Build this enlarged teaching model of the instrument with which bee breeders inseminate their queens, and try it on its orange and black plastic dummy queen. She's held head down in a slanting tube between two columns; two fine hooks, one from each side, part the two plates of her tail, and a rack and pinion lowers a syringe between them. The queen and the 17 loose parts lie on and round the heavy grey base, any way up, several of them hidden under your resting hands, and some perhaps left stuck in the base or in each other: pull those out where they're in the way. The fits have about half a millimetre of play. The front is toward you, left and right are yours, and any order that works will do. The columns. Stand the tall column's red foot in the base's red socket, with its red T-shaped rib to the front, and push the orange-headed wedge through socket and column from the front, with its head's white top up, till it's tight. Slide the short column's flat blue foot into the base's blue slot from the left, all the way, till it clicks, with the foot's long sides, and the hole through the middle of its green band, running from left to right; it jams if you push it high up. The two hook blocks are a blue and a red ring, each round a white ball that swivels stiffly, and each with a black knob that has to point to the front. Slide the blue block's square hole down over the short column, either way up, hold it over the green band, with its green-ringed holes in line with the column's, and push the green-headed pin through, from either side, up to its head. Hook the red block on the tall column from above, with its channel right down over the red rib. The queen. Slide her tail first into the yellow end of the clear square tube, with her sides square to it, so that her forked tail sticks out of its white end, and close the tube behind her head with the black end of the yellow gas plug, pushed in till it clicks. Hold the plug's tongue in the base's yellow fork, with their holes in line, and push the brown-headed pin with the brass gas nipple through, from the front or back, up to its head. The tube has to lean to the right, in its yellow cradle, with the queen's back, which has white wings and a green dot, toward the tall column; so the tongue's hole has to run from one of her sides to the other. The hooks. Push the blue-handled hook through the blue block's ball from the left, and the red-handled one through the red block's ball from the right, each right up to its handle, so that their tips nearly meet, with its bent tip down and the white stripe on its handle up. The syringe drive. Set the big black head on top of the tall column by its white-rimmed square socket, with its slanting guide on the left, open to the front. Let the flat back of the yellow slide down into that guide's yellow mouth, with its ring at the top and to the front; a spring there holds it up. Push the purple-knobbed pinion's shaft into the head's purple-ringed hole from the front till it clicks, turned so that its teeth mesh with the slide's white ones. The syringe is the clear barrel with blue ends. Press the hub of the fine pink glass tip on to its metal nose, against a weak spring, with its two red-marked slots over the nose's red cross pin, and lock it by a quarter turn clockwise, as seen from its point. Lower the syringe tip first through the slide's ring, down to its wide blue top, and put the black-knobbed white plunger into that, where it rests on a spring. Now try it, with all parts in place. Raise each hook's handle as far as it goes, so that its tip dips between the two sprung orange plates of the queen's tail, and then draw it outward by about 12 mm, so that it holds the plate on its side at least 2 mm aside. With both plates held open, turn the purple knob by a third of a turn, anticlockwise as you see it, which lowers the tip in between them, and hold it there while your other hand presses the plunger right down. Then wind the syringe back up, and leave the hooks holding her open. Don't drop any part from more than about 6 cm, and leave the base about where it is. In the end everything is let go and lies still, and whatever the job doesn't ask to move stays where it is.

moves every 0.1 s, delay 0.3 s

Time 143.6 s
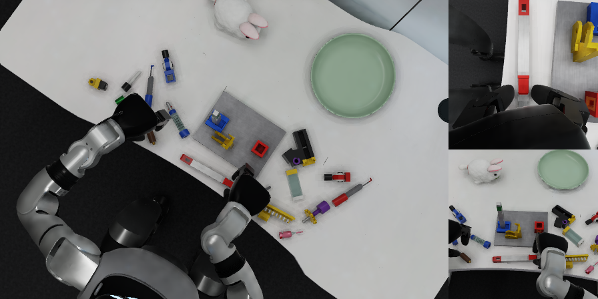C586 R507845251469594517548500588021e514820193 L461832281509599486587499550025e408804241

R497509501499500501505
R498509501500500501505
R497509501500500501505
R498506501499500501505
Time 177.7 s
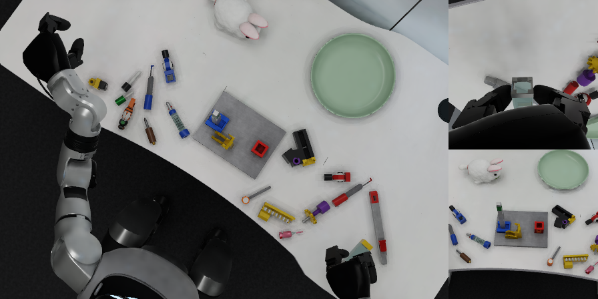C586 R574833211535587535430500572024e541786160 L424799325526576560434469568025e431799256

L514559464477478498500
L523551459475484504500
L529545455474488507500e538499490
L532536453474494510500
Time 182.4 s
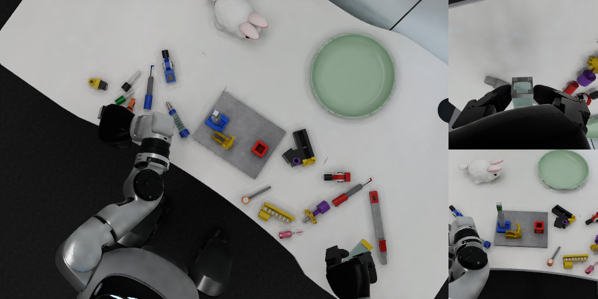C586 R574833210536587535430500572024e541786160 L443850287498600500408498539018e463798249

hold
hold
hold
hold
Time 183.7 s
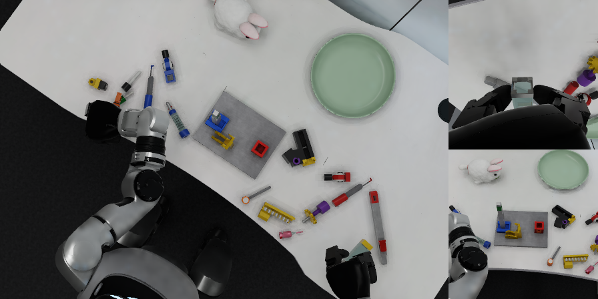C586 R574833210536587535430500572024e541786160 L431843291498600507404496528018e459799250

L429466537528507509490
L437454537526517514490e460517496
L445446539525523516490e456515494
L468445537519531518490
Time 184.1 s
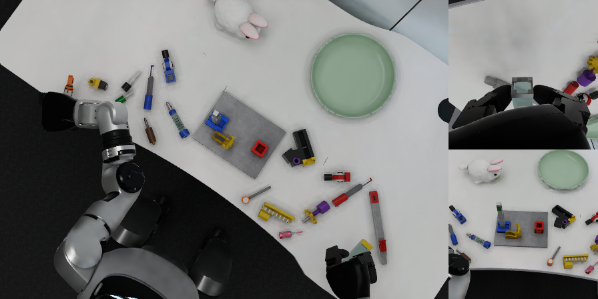C586 R574833210536587535430500572024e541786160 L406838300491594533404483523018e448803252

L487446536514536518490
L504459526505538518490
L514468520500538517490
L525483511494538515490
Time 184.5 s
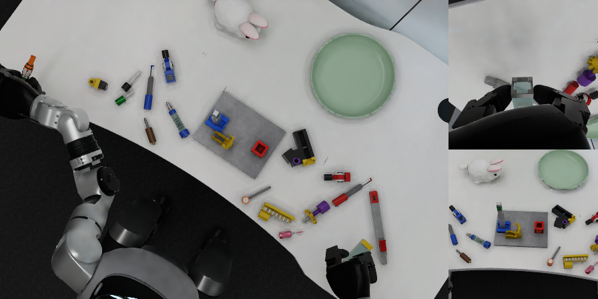C586 R574833210536587535430500572024e541786160 L391824311491584554420461546018e435809249

L528493504491537514490
L531506495487535513490
L532514489484533511490
L533527479481531510490
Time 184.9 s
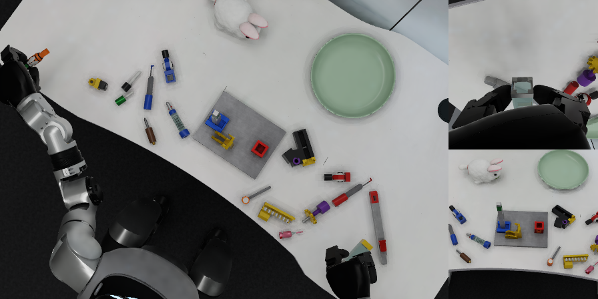C586 R574833210536587535430500572024e541786160 L398822315501588547457458580018e426812243

L533535473479529509490
L529539469479526508490
L525540467480523507490
L514522480489514505490
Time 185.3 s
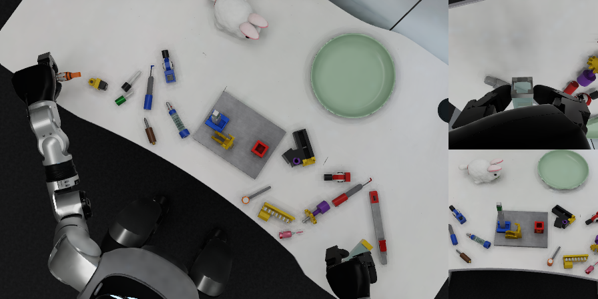C586 R574833210536587535430500572024e541786160 L411835307504598518497482598018e422815236

L505503494498506502490
L497493503503501500490
L495491504504499500490
L494491504504499500490
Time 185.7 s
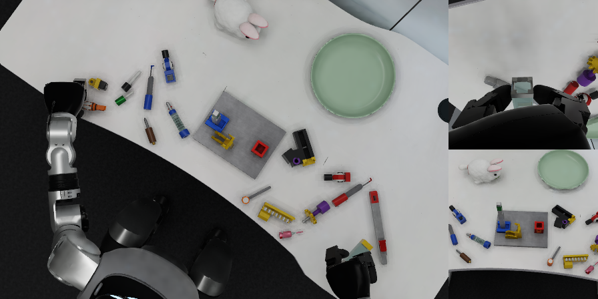C586 R574833210536587535430500572024e541786160 L419847298500600497518503598018e420817231

L494491504504498500490
L495493503504499500490
L496494503503499500490
L498497501
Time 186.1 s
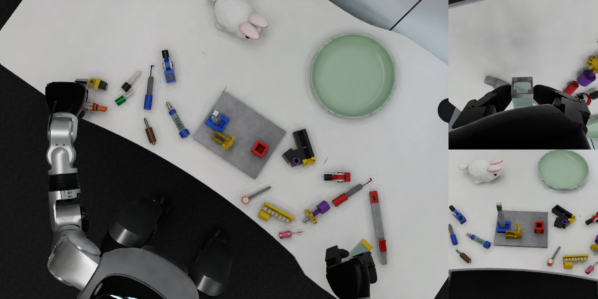C586 R574833210536587535430500572024e541786160 L418846298500600498518502598018e420817231

hold
hold
hold
hold
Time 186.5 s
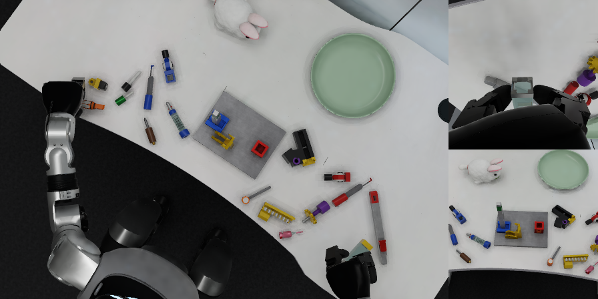C586 R574833210536587535430500572024e541786160 L418845299500600500517500598018e420817231

L498503500500500497490
L497506500499501494490
L497507500499501494490
L499508499499501497490
L500508500
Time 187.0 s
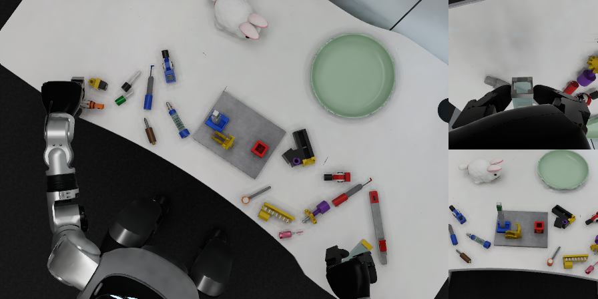C586 R574833210536587535430500572024e541786160 L417845299503600501518499598018e420816231

L500507500
L500508499
L501509500
L501508499
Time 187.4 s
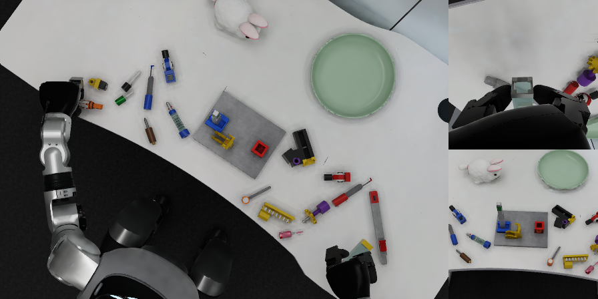C586 R574833210536587535430500572024e541786160 L417847299506600500518499598018e419816232

L501505499
L502502500
L502503500
L501503500
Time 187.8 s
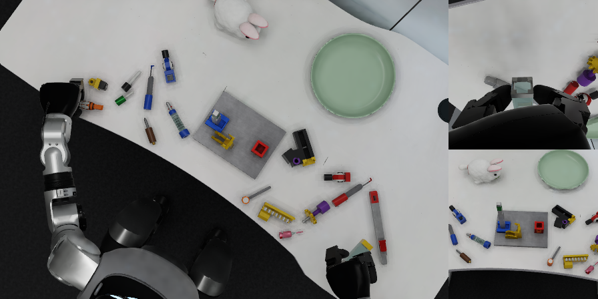C586 R574833210536587535430500572024e541786160 L416849299506600501518498598018e419816232

L502502500
L502501500
hold
L501500500500500500518
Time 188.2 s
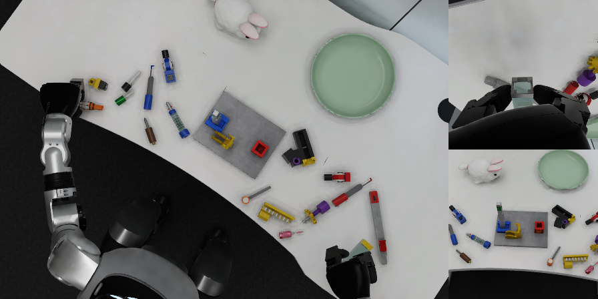C586 R574833210536587535430500572024e541786160 L416850299506600500518499598018e419816232

L501500500500500500518
L500500500500500500514
L500500500500500500509
L500500499499500500507
